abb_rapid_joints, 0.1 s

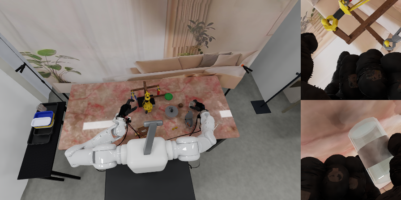R joints -70 -49 64 -33 -20 -33 -13, 520 -473 35, 50 74 -45, -82 57 1, 49, tips -1 -113 204, 2 -177 201, 8 -122 130, 21 -120 123, 32 -118 111. L joints 73 -32 -31 -122 -6 10 46, 428 73 307, 34 -94 5, 94 34 0, 48, tips -18 113 192, -15 175 195, -1 122 125, 9 123 120, 18 125 101. Camera -197 -17 1426, 50 -3 -86, -9 -100 -2
T_ROB_R: MoveAbsJ [-69.9,-49.0,64.3,-33.0,-20.3,-33.0,-13.2], vmax, fine, tool0;
T_ROB_R: g_MoveTo 49.0;
T_ROB_R: Set_thumb [-0.7,-112.7,203.8];
T_ROB_R: Set_index [1.8,-177.0,201.4];
T_ROB_R: Set_middle [8.4,-121.7,129.5];
T_ROB_R: Set_ring [21.3,-120.3,123.2];
T_ROB_R: Set_little [31.5,-117.8,111.2];
T_ROB_L: MoveAbsJ [72.9,-31.9,-30.9,-121.7,-6.0,10.5,46.0], vmax, fine, tool0;
T_ROB_L: g_MoveTo 47.7;
T_ROB_L: Set_thumb [-17.6,112.8,191.8];
T_ROB_L: Set_index [-14.9,175.0,194.8];
T_ROB_L: Set_middle [-0.8,121.7,125.4];
T_ROB_L: Set_ring [8.8,122.9,119.8];
T_ROB_L: Set_little [17.8,124.8,100.5];

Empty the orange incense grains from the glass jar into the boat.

T_ROB_R: MoveAbsJ [-69.7,-49.0,64.3,-32.8,-20.2,-33.1,-13.1], vmax, fine, tool0;
T_ROB_R: g_MoveTo 64.7;
T_ROB_R: Set_thumb [-8.9,-106.9,205.2];
T_ROB_R: Set_index [-5.8,-187.7,203.5];
T_ROB_R: Set_middle [8.2,-121.7,129.4];
T_ROB_L: g_MoveTo 50.0;
T_ROB_L: Set_thumb [-17.0,112.6,191.9];
T_ROB_L: Set_index [-14.5,174.4,194.6];
